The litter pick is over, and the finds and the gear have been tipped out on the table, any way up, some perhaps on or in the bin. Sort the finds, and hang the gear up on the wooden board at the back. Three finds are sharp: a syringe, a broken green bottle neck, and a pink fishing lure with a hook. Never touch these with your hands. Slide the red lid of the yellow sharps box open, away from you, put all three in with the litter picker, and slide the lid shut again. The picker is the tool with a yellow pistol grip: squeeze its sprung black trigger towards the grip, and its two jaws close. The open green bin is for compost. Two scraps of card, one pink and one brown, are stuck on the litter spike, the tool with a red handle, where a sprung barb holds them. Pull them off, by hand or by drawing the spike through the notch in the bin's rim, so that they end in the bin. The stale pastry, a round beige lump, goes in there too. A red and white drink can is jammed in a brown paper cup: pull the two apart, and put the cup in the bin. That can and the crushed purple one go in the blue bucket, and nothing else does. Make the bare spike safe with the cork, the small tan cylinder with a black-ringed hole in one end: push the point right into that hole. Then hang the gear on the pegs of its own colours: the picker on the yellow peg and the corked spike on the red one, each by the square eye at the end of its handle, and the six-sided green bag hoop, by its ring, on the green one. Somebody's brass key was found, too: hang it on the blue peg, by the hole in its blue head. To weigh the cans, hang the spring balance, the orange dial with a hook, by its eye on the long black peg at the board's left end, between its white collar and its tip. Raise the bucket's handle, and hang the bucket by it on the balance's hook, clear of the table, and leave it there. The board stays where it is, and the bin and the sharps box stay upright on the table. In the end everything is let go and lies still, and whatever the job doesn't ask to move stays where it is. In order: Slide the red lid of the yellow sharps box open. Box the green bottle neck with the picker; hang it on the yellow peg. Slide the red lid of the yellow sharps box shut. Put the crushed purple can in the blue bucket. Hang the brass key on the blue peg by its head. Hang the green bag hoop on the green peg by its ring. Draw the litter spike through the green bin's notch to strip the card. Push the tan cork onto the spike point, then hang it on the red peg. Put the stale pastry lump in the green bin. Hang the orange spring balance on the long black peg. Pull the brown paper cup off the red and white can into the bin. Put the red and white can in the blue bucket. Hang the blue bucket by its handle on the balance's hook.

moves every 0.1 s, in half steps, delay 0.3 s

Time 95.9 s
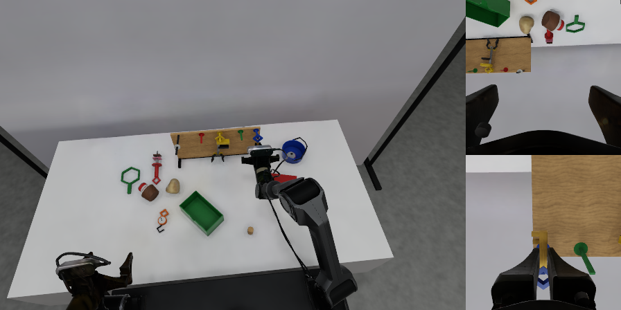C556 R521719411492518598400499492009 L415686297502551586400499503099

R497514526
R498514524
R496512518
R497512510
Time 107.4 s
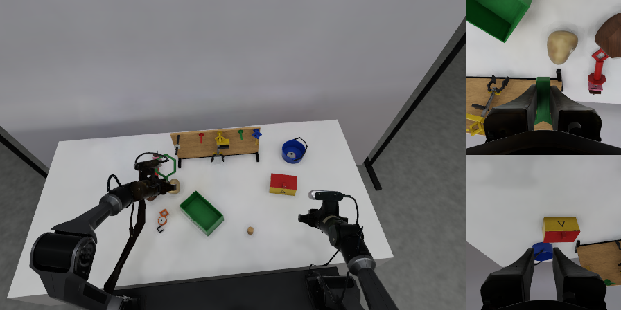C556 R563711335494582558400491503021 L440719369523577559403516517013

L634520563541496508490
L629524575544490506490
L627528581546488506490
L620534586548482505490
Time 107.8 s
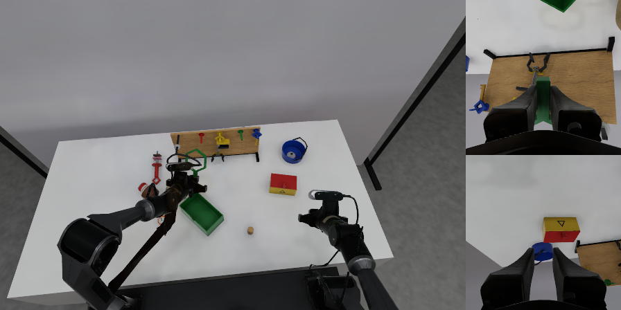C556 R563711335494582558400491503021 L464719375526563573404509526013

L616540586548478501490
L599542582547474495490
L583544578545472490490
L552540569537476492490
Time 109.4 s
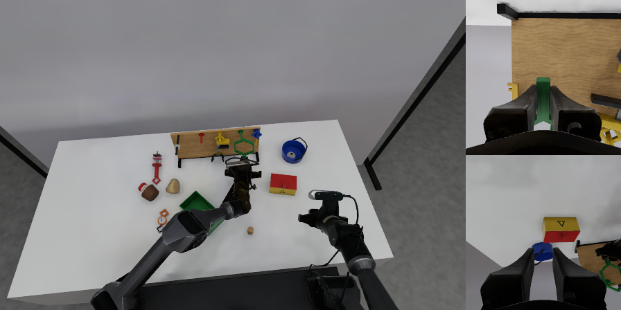C556 R563711335494582558400491503021 L506734406510516598401503510014

hold
hold
hold
hold
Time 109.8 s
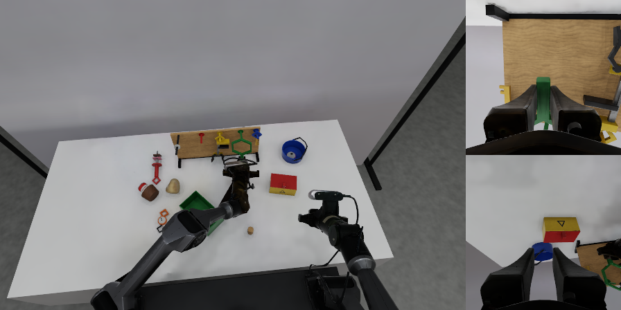C556 R563711335494582558400491503021 L504735406508516598400503508014

L499502508
L498504516
L499504528
L498506536
L500508540
L502510540
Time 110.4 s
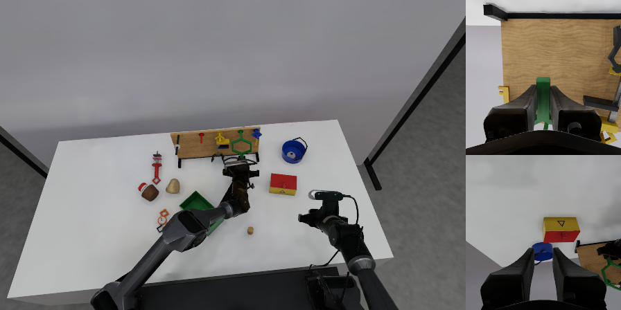C556 R563711335494582558400491503021 L503735408508515599400502507013

L505512531
L508516521
L509516511
L512514503
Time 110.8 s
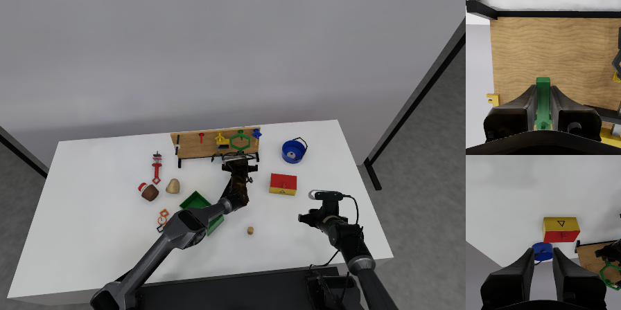C556 R563711335494582558400491503021 L502736415507515599400503506013

L512508499
L512502499
L512500499
L512500499
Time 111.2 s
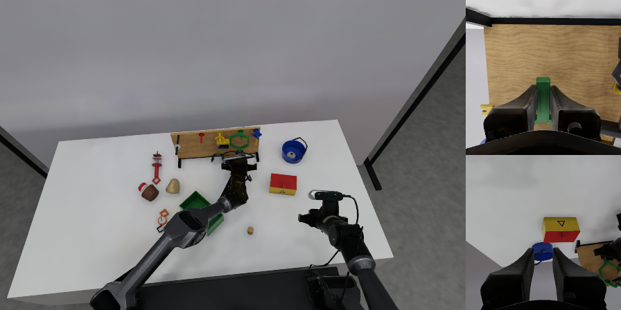C556 R563711335494582558400491503021 L502738416506515599400502506013

L512502499
L510500499
L508500499
L504500498
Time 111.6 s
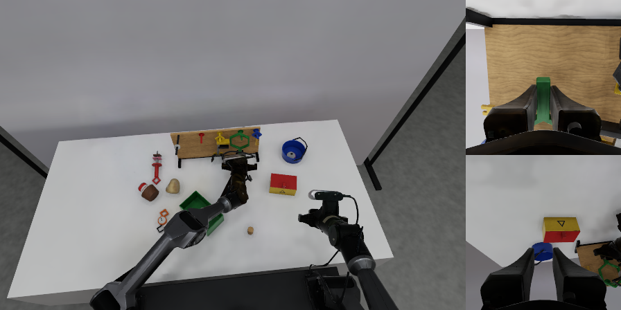C556 R563711335494582558400491503021 L502738416507516599400503507013

L504500498
hold
hold
L502500498500500498516
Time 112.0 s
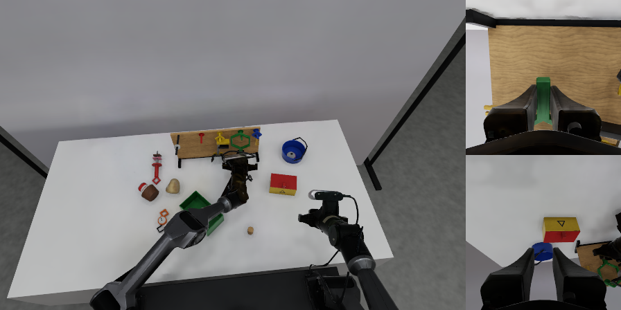C556 R563711335494582558400491503021 L503738416508516598400503507014

L502500498500500498516
L502500498500500500511
hold
hold
hold
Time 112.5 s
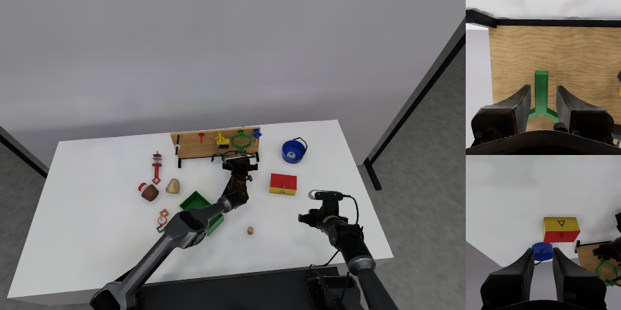C556 R563711335494582558400491503021 L503738416508516598400503508028

hold
hold
hold
hold
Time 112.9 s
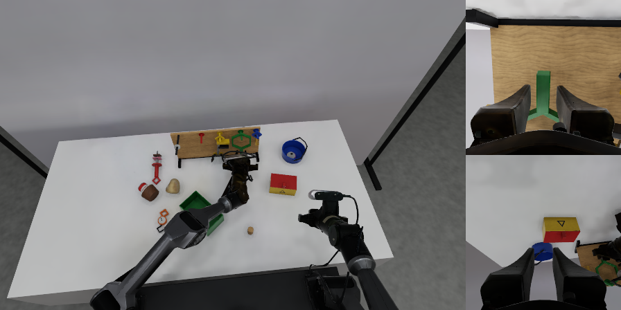C556 R563711335494582558400491503021 L503738416508516598400503508028

L499500488
L500498476
L498494456
L499482444
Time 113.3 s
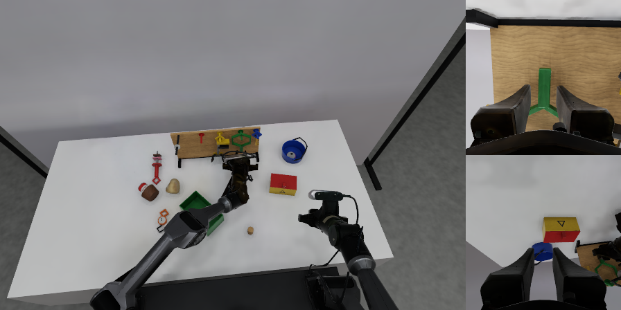C556 R563711335494582558400491503021 L503738416508516598400503508028

L486470438498504504500
L472464437491508507500
L438460436481512510500
L414458435473516511500
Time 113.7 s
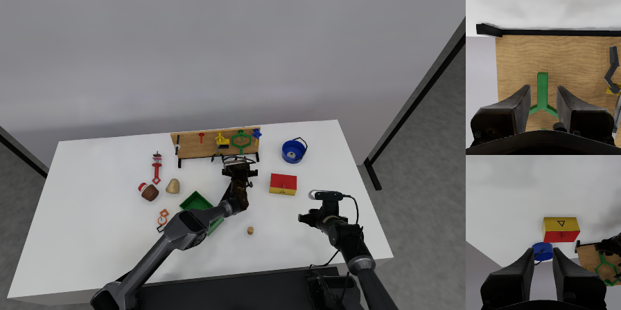C556 R563711335494582558400491503021 L502740407508520598400501508028

L390464433465516507505
L370470435461516504505
L358478436458510500500
L354484435458508496500
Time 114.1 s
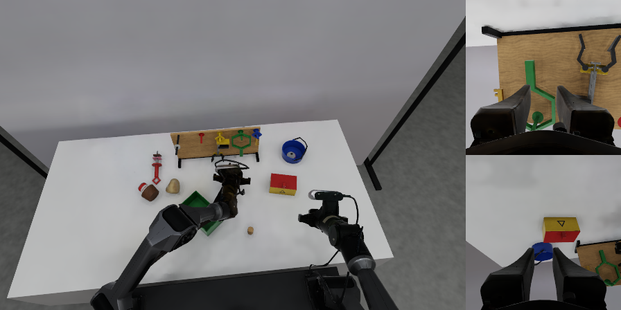C556 R563711335494582558400491503021 L491733395514534593401497516030

L351494445458502494500
L348502453459496492500
L346514471458492494505
L343522485458488494505
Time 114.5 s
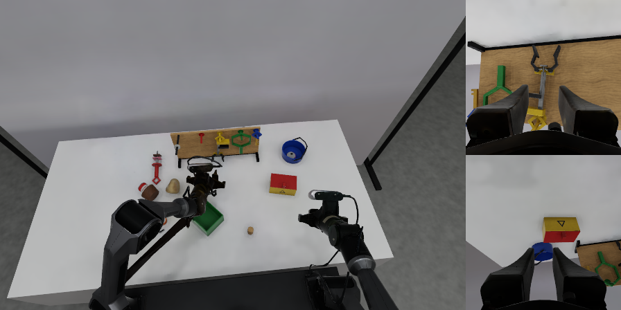C556 R563711335494582558400491503021 L467729385518555582402503519032

L347536505460484498500
L349544521460482502500
L361548549465482507500
L369560564467484511500
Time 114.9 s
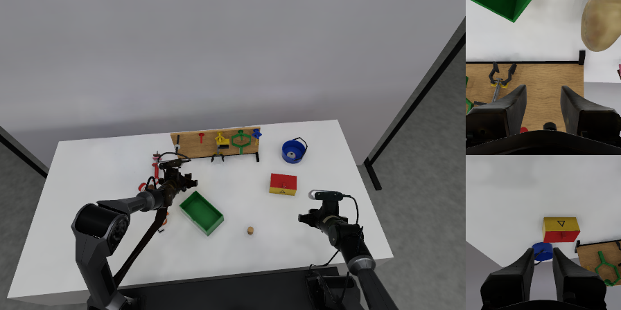C556 R563711335494582558400491503021 L441732383515571569401511510037

L382568573471486513500
L392572576474486518500
L420558559483490514500
L444544541487492511500
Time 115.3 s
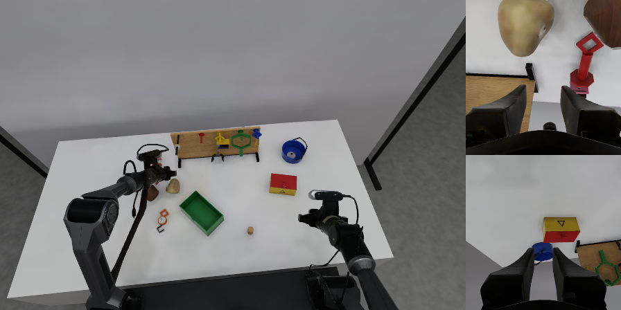C556 R563711335494582558400491503021 L423738393508581558400510500037

L468526519493496507500
L479512506496498504500
L486506499
L486504497
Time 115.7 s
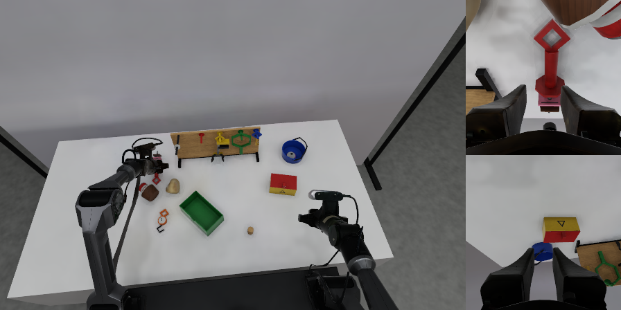C556 R563711335494582558400491503021 L411747403500586551400502495037

L488504497
L488504495
L490502497
L492502497
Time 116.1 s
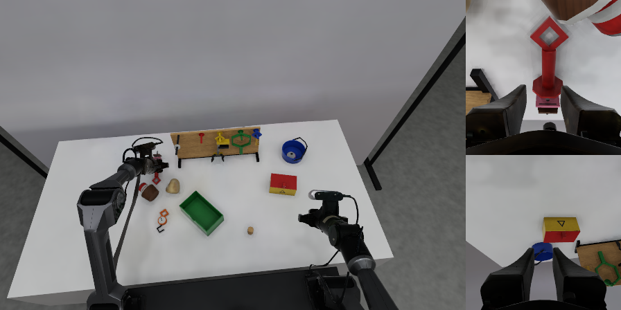C556 R563711335494582558400491503021 L411748403499587550400502495037

L496502500
hold
hold
hold
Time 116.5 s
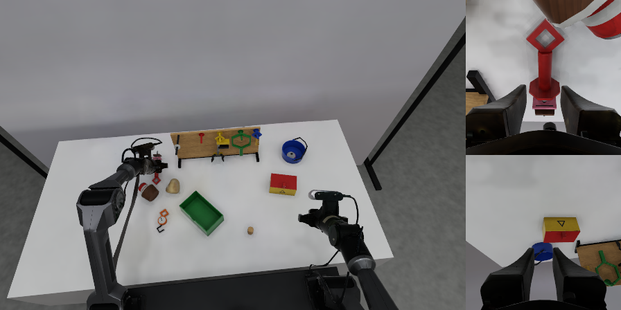C556 R563711335494582558400491503021 L409749403498587549400502494037

hold
L502508504
L501516508
L501530512
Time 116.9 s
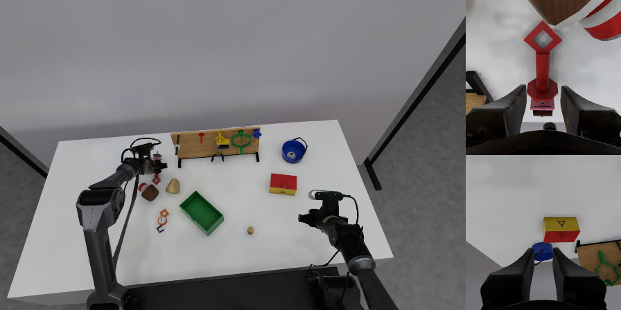C556 R563711335494582558400491503021 L409749403498587549400502493037

L500538516
L500538516
L500534518
L500522516
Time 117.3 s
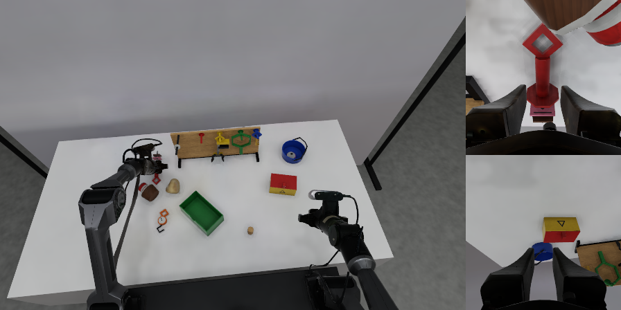C556 R563711335494582558400491503021 L409753404498588548400501494037

L498512516
L499502512
L499498510
L499496508
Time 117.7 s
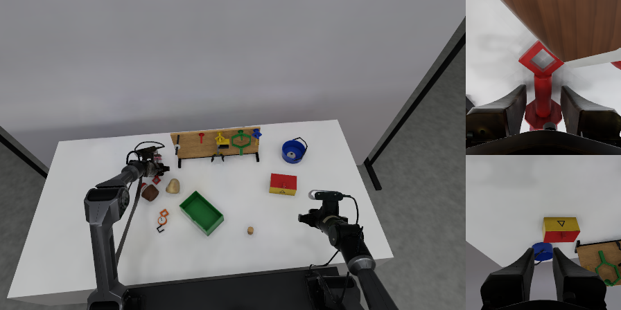C556 R563711335494582558400491503021 L409759405498588547400501495037

L499496508
L499496508
L499496508
L499496506
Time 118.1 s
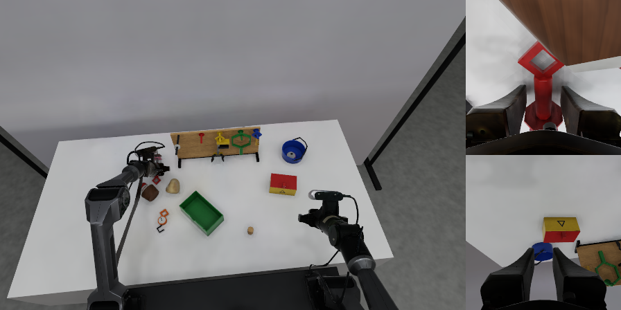C556 R563711335494582558400491503021 L409759406498588548400501495037

L500496504
hold
hold
hold
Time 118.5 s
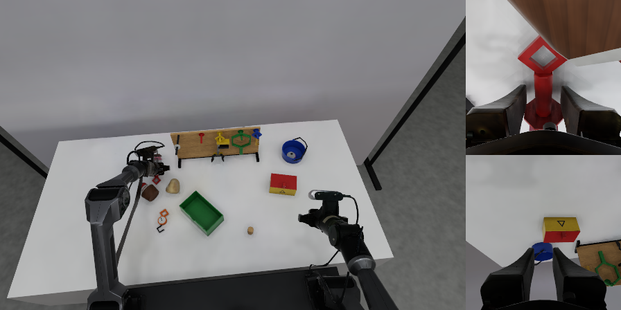C556 R563711335494582558400491503021 L409759406498587549400501494037

hold
L500500500500500500469
L500500500500500500469
L500486500500500500483
L500472500500500500492
L500452500500500500492
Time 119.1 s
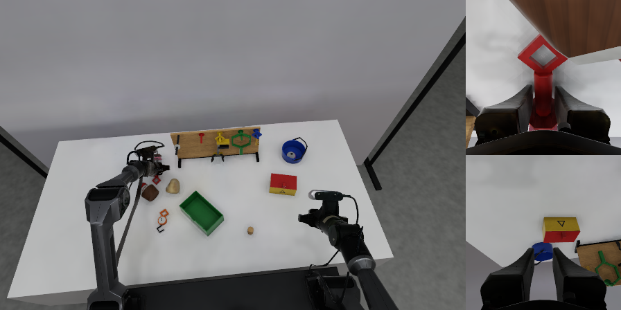C556 R563711335494582558400491503021 L409759407498587549400501494015

L500432498500500500492
L502436498
L504448498
L504470496
